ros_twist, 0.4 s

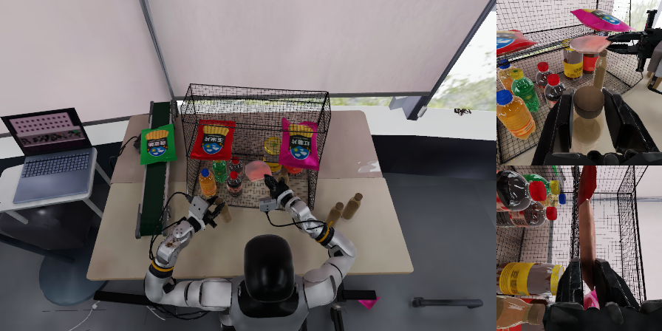R 380 -26 237, 84 53 -11, 11 4 99, 10. L 287 133 257, 74 -65 -18, -66 -75 1, 26. Camera -156 47 1129, 55 -1 -83, -4 -100 -1

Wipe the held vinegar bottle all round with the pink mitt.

right_twist: {linear: {x: -0.001, y: -0.002, z: 0.000}, angular: {x: 0.01, y: 0.00, z: 0.00}}
right_gripper: {position: 0.000}
left_twist: {linear: {x: 0.000, y: 0.000, z: 0.000}, angular: {x: 0.00, y: 0.00, z: 0.00}}
left_gripper: {position: 0.000}
